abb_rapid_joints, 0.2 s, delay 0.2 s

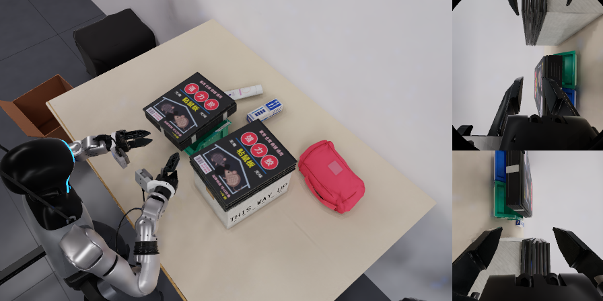R joints -31 -34 31 -33 -49 20 34, 321 -1 151, 76 63 -17, 20 2 98, 81. L joints -2 44 -5 -39 47 6 -10, 300 129 160, 91 -41 1, 1 0 -100, 33. Camera 90 -581 1151, 32 45 -84, 82 -58 0
T_ROB_R: MoveAbsJ [-30.8,-34.3,31.2,-33.3,-49.3,19.8,34.0], vmax, fine, tool0;
T_ROB_R: g_MoveTo 81.1;
T_ROB_L: MoveAbsJ [-1.7,44.2,-5.0,-38.6,47.4,5.8,-9.9], vmax, fine, tool0;
T_ROB_L: g_MoveTo 32.7;

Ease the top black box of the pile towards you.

T_ROB_R: MoveAbsJ [-28.6,-42.8,17.6,-38.3,-35.4,20.1,43.0], vmax, fine, tool0;
T_ROB_R: g_MoveTo 81.7;
T_ROB_L: MoveAbsJ [-12.6,37.2,-18.1,-43.2,56.9,13.5,-21.2], vmax, fine, tool0;
T_ROB_L: g_MoveTo 32.6;
